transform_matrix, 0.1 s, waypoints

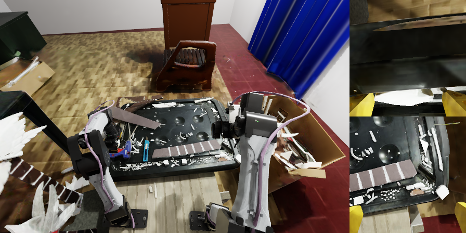R 279 -247 253, 50 -2 -87, -1 -100 1, 94. L 355 318 10, -1 -1 -100, 100 5 -1, 66. Camera -58 -45 754, 64 3 -77, 3 -100 -2
right matrix: 0.866 -0.009 0.499 0.279 -0.001 -1.000 -0.016 -0.247 0.499 0.014 -0.866 0.253; gripper: 0.094
left matrix: -0.051 0.999 -0.008 0.355 0.999 0.051 -0.005 0.318 -0.005 -0.009 -1.000 0.010; gripper: 0.066

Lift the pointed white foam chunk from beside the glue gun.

right matrix: 0.866 -0.009 0.499 0.279 -0.001 -1.000 -0.016 -0.246 0.499 0.014 -0.866 0.253
left matrix: -0.053 0.999 -0.009 0.352 0.999 0.053 0.000 0.318 0.000 -0.009 -1.000 0.007; gripper: 0.067
